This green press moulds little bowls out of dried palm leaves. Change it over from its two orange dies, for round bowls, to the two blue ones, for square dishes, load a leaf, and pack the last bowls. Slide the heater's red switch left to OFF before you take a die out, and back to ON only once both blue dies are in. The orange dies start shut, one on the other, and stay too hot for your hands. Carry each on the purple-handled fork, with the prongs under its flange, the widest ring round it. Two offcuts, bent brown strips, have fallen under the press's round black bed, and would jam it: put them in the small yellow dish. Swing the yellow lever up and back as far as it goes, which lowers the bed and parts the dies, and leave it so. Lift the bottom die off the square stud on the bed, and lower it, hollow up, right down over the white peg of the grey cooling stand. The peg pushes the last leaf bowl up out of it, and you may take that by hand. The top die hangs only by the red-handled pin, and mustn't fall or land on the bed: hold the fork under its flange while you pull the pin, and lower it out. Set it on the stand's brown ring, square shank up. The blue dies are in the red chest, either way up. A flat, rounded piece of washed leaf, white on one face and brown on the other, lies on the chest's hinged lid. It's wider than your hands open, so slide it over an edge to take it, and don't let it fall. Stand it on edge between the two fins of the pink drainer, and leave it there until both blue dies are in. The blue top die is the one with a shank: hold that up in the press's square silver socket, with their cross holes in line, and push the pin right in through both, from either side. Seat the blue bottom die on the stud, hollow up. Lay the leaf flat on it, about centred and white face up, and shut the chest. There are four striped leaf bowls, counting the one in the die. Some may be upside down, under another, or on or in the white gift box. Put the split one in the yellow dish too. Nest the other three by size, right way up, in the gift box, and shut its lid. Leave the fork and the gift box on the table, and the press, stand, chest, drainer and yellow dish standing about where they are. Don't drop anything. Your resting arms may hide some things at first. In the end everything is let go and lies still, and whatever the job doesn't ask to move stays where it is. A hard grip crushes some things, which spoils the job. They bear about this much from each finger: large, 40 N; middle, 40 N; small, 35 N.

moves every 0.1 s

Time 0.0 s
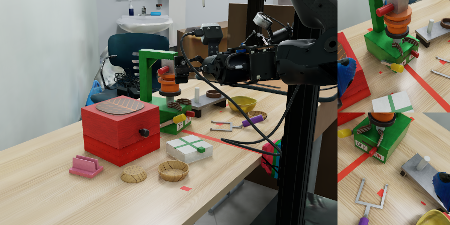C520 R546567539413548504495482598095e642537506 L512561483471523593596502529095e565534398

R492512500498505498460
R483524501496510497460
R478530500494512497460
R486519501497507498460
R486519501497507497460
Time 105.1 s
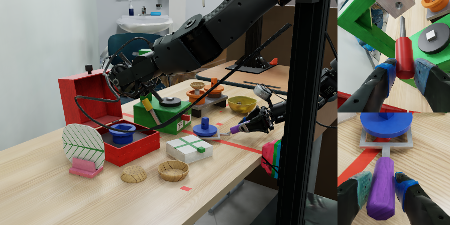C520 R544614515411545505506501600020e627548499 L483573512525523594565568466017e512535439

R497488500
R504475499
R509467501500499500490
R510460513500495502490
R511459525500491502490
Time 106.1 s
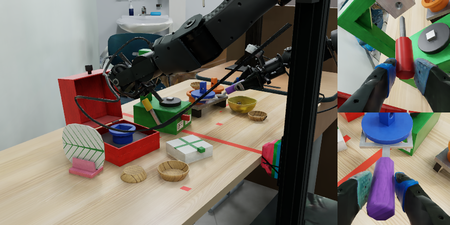C520 R541588535412545486485502599020e634542516 L483573512525523594565568466017e512535439

R486490522e491495529
R480492516501498501490
R470494509
R471492509499499502490
R471492504e480503514
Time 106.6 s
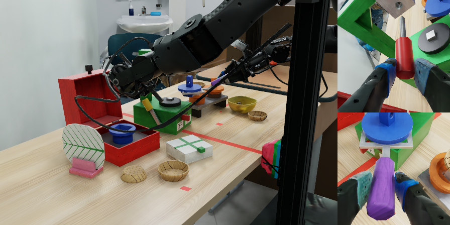C520 R531586542413546483482501598020e626544525 L483573512525523594565568466017e512535439

R473497499e482502513
R478499496
R481497498
R481496497
R484497497
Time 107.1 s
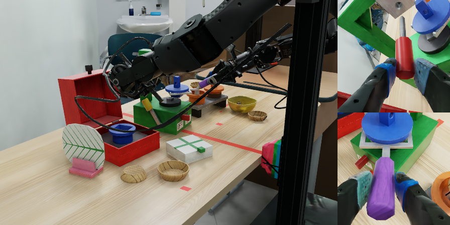C520 R522586541413546483481501598020e619545528 L483573512525523594565568466017e512535439

R487497498e492499507
R489497498e493498508
R490497498
R491497500
R495494501
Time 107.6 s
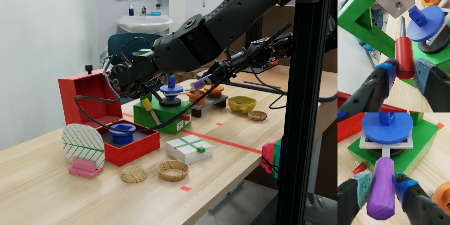C520 R517586541413546483481501598020e616545530 L483573512525523594565568466017e512535439

R497491500
R498492499
R498494500
R499496501
R499496501
R499496501
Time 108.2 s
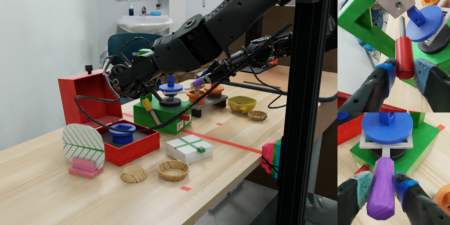C520 R517585540413546483481502598020e616545530 L483573512525523594565568466017e512535439

R499496500
R499497500
hold
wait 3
R500499499500501500490
R500498498501502500490
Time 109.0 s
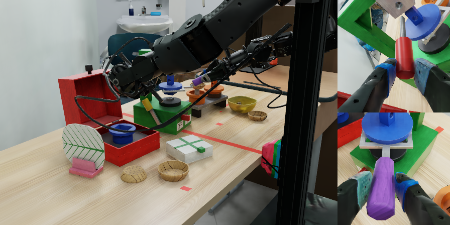C520 R517584540412545484482502598020e616545530 L483573512525523594565568466017e512535439

R500497497501503500490
R501498497
R501499498
hold
R500497500
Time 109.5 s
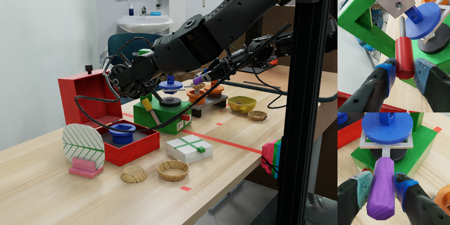C520 R517583540412545486484501599020e617545529 L483573512525523594565568466017e512535439

R500493500
R500491501
R500492501
R500495500
R499496499
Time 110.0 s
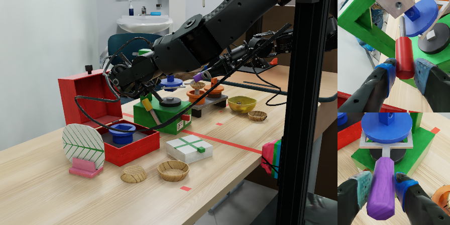C520 R517581540413547486485501599020e618545530 L483573512525523594565568466017e512535439

R499497500
R499497500
R499497500
R499497500
R499497500
R499497500
R499497500
R499498500
hold
R501503500
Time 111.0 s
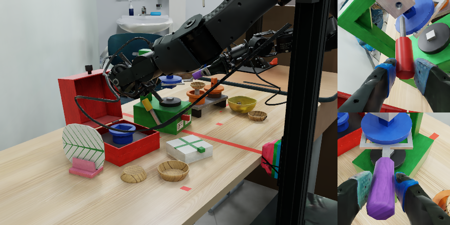C520 R516579540411544486485501599020e618545530 L483573512525523594565568466017e512535439

R502505500
R502505500
R501504500
R501503500
R501502500
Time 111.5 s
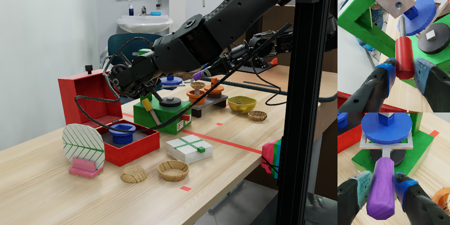C520 R517580540412545486485501599020e618545530 L483573512525523594565568466017e512535439

hold
hold
R500496500500500501490 L502499504500500499490
R500491500 L503498507
R500491499 L503498507
R499490500 L503498506
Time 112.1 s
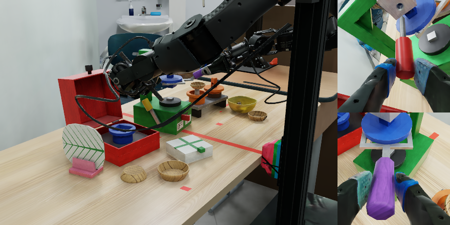C520 R517578540412545486485501599020e619544530 L483572513525524594565567465017e512535439

R500491500499501501490 L503498507
R500490500 L504496509
R500493500 L504497507
R500494500 L503498504
R500493500 L501499502
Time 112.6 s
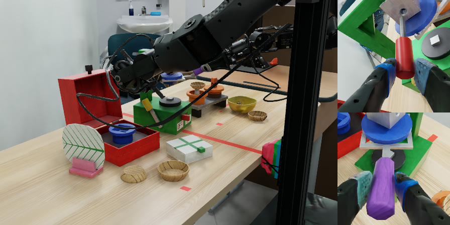C520 R517575540412545486485501599020e619544530 L484571515525524594565568466017e512535439

R499493500
R499496500
R500498501
R500497501
R500497501
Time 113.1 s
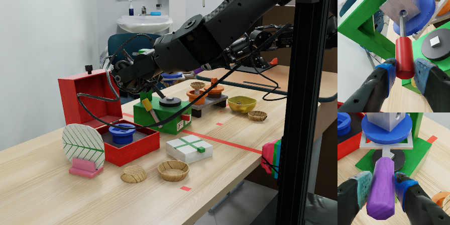C520 R517574540411544486485501599020e619544531 L484571516525523594565568466017e513535439

R500498500
hold
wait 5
L502500502
L504500505
L505500507
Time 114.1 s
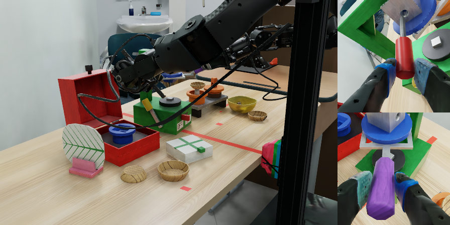C520 R517574540411544486485501599020e620544531 L484571517524523594566567466017e513535440

L506500507
L506500507
L506500507
L505499508
L504499508
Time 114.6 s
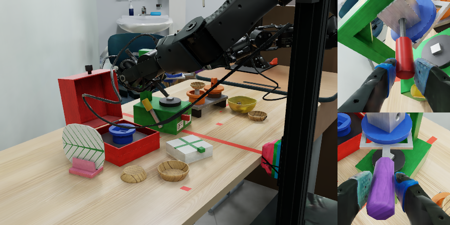C520 R517574540411544486485501599020e620544531 L486572520525523594566567466017e513536441

L504499507
L504499507
L504499508
L504499508
L504499508
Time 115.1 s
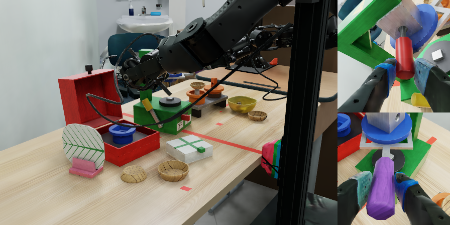C520 R517574540411544486486501599020e620544531 L488572523525523594566567466017e514537442

L504499507
L504499507
L504499507
L504499508
L504499508
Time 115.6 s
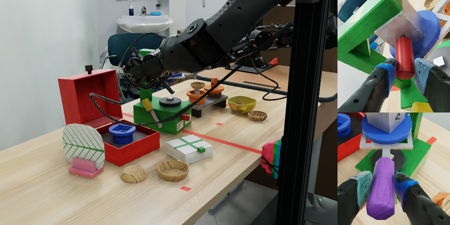C520 R517574540411544486486501599020e620544531 L490572527525523594566567466017e514537443

L503499506
L502499503
L502500503
L502499503
L502499503
L502499503
L502499503
L501499503
L501499503
L502499503
L502500503
L502500503500500501518
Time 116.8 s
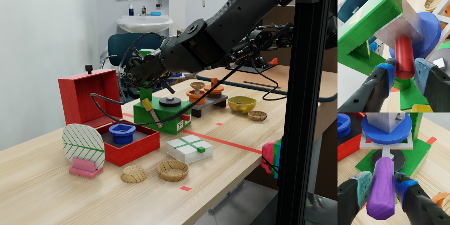C520 R517574540411544486486501599020e620544531 L490572527525524594566567466018e515537444

L502500503500500501518
L502498502500500500514
L499500498
L499501498
L499502498
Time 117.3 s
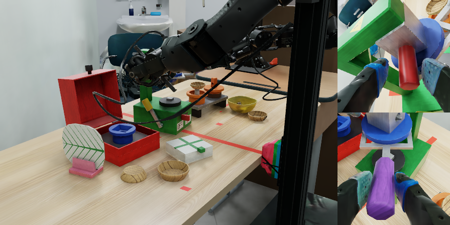C520 R517574540411544486486501599020e620544531 L491571529525523594566567466033e515538444

L499501498
L499501498
hold
R500506499 L497497488
R500513498 L493494476
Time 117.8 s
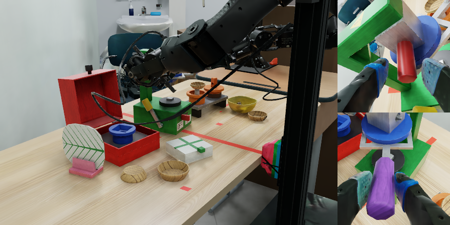C520 R517574540411543487485500599020e620544531 L490571525525524594566567466033e515537442

R504510499499500501490 L490493469
R508504500 L493491471
R515501501 L497494484
R520500503 L500498496
R526501503 L503499502
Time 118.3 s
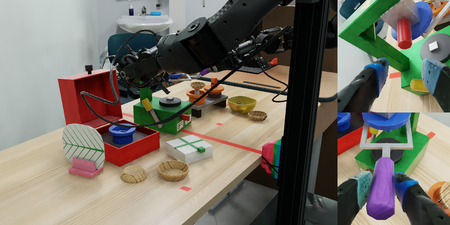C520 R523576541411543487486501599020e625541530 L486569515523525594566567466033e514536433

R530501503 L503499501
R534502503 L502499501
R535501503 L502499501
R529514497500503499490
R522526492500506499490
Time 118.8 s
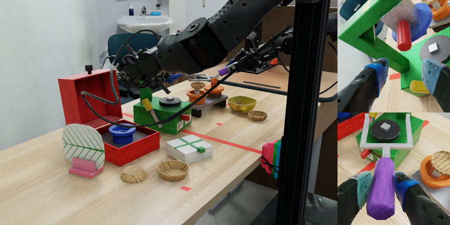C520 R538578542410542490488500599020e636534529 L487568516524524594566567466033e514536433

R519534488498507499490
R513525492498505499490
R514524493499505499490
R516527492500507500490
R521534488499508498490
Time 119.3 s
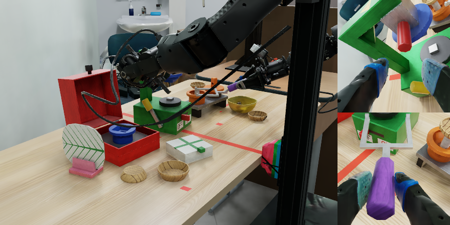C520 R545590539409542499499500600020e637537522 L487568516524524594566567466033e514536433

R521535486498507498490
R520534489498507499490
R520533490499507499490 Le496496500
R514522492499505499490 Le496495500
R509519493499503499490 L499502499
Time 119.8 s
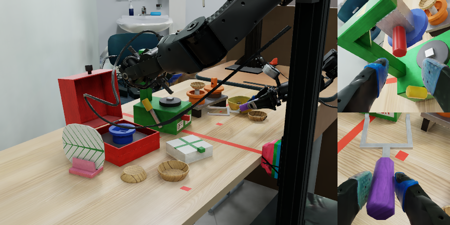C520 R554604535410543508510501600020e637540515 L489569516526523594567566465033e513535433

R506519495500503500490 L496499499
R506521496499503499490 L498499499
R504517496 L498500499
R503513497500501500490
R501508497
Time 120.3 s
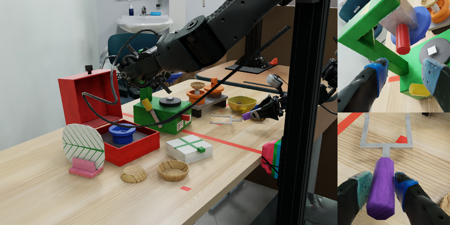C520 R557611534410543511513501599020e633544513 L488568516525524594566567466033e513535433

R500507497
R499507498
R499509497
R499507497
R499506497
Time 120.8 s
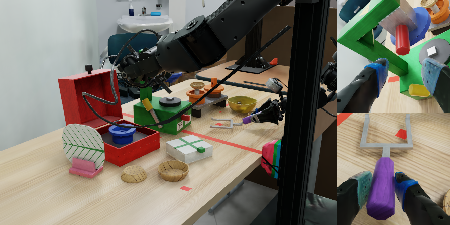C520 R557614534410543512513501599020e631545513 L488568516525524594566567466033e513535433

R499506498
R499505497
R499504497
R499502497499500500520
R499501496499500500520
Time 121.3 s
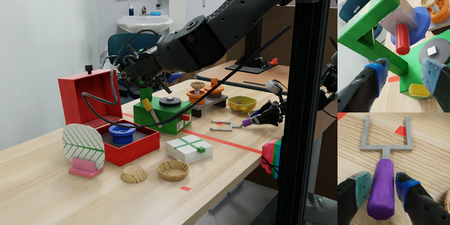C520 R557615534410543512514501599029e630546513 L488568516525524594566567466033e513535433

R499501496499500500515
R500502497
R500502498
hold
hold
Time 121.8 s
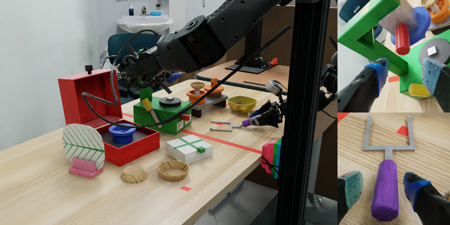C520 R557616534410543512514501599038e630546512 L488568516525524594566567466033e513535433

hold
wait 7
R509487500 L496505495501494496540
R517475500 L492510490502487492540
R516480502 L495512489500490494540
R515479501 L497511490501490494527
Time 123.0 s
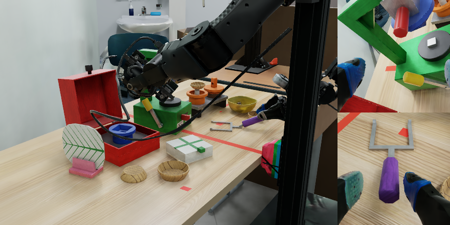C520 R561609532410543511513503599038e637541513 L485572513513520597575562477083e516537430

R518473500 L493509490502486492515
R516480501 L497510490500490493505
R506492501 L497510489501490493500
R500498502 L493510488502486491500
R500499503 L493515485501483489500
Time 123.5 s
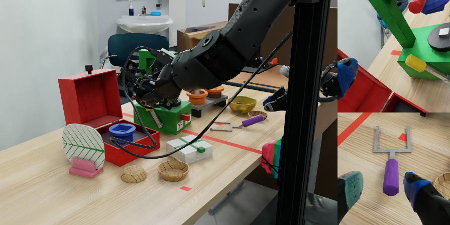C520 R566603531410543511513503599038e643535513 L481577507492517598587550498092e521541425

R501499503 L494516485501484489500
R500499503 L494514486502484489500
R500500502 L493514486502483489500
L495514487502484489500
L494514487502484489500
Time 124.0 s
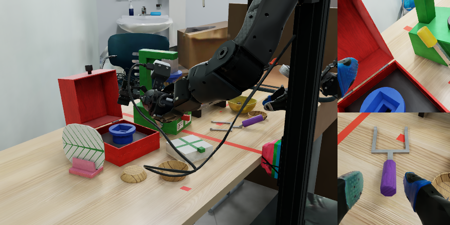C520 R566603532410543511513502599038e643535513 L476584499466519592591533526092e528544421

L493514486502483489500
L494514486502483489500
L494514486502484489500
L493514486502484490500
L496508492502490494500
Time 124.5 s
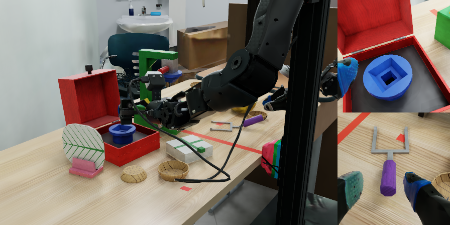C520 R566603532410543511513502599038e643535513 L472592491445524580584516553092e534547420

L498507494502491494500
L496508491501489493500
L497509491501490493500
L499505496501495496500
L499504497501496497500
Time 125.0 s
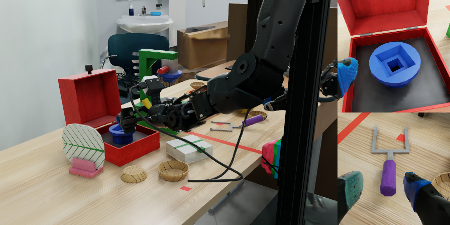C520 R566603532410543511513502599038e643535513 L470595488437527572576507564092e537549421

L498505495501494497500
L498506494501493496500
L499506494500494495500
L498506494500494496500
L499504496501495497500
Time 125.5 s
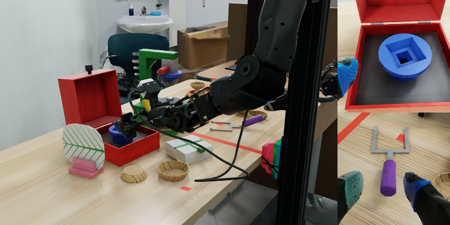C520 R566603532410543511513502599038e643535513 L469597485431531566569502572092e539550422

L500503499501498498500
L501502499
hold
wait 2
L495505509
L490511517
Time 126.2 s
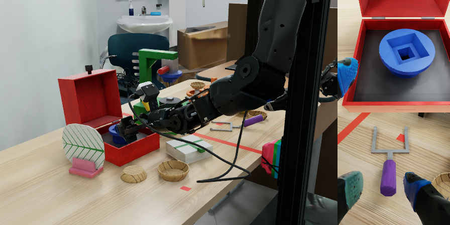C520 R566603532410543511513502599038e643535513 L468600486430532564568501573092e538550425

L486512520
L486514517
L488513511
L491511509
L493508506
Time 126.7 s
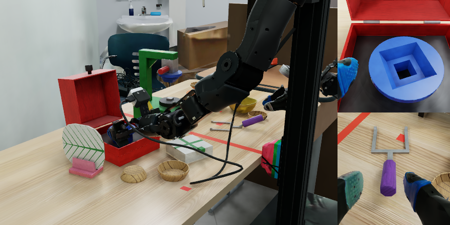C520 R566603532410543511513502599038e643535513 L462605492430531564568500574092e532550438

L495506505
L497503503
L499502502
L500501502500501500460
L501500502501501500460
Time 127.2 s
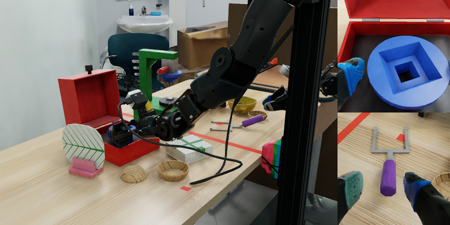C520 R566603532410543511513502599038e643535513 L461607493430532564568500574077e530549443

L500499502500501501460
L500499502500500501460
L500499502500500500460
L501499501500501500460
L503485499
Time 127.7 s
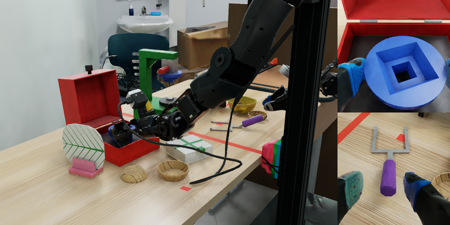C520 R566603532410543511513502599038e643535513 L462606494431533565569500573074e530549442

L504469498500499500490
L515466501
L526470508502501502490
L533477511502503501490
L534482511
